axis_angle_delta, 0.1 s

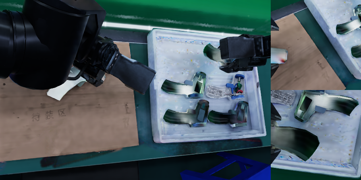R 363 -303 125, 15 1 -99, 99 6 15, 49. L 325 57 121, 6 -40 -92, -82 50 -27, 59. Camera 154 201 697, 18 -35 -92, -7 -94 34

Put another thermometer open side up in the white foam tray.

right position: 0.2 -2.1 -0.8; rotation: -0.86 0.47 -0.18 5.6; gripper: 0.7
left position: -0.7 -0.5 -0.7; rotation: 0.98 -0.21 -0.03 5.3; gripper: 6.0
